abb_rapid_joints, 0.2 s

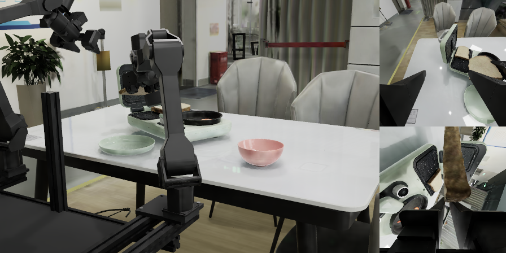R joints 47 114 89 0 21 -96, 442 88 195, 84 38 -39, 24 40 89, 9. L joints 1 71 83 -50 0 1, 351 301 302, 79 1 -61, 0 -100 -2, 86. Camera -827 -832 427, 83 51 -24, 52 -85 -1
T_ROB_R: MoveAbsJ [47.0,113.9,89.5,-0.4,21.1,-95.9], vmax, fine, tool0;
T_ROB_R: g_MoveTo 8.5;
T_ROB_L: MoveAbsJ [0.8,70.8,82.6,-49.6,0.1,1.1], vmax, fine, tool0;
T_ROB_L: g_MoveTo 86.0;

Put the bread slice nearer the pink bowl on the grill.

T_ROB_R: MoveAbsJ [45.9,122.9,102.4,-5.1,21.2,-90.2], vmax, fine, tool0;
T_ROB_R: g_MoveTo 7.7;
